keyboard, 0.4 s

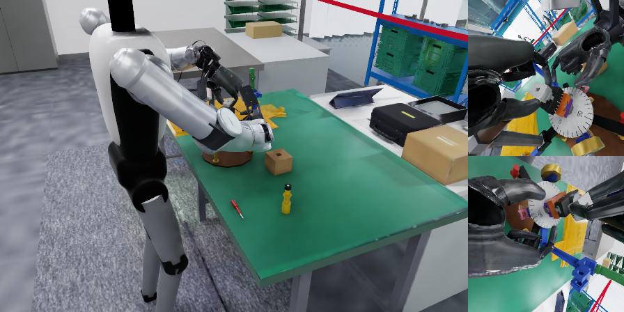R 19 592 1297, -76 31 57, 59 0 80, 53, tips 81 125 75, 41 143 147, 26 99 68, 2 107 72, -20 113 68. L -25 553 1326, 6 99 12, -81 -2 58, 29, tips 50 -125 89, 6 -131 147, -8 -97 68, -29 -99 69, -49 -97 67. Camera 768, 0 51 86, 100 0 0

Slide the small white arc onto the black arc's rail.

R> d8 r3 s7 z5 L> x29
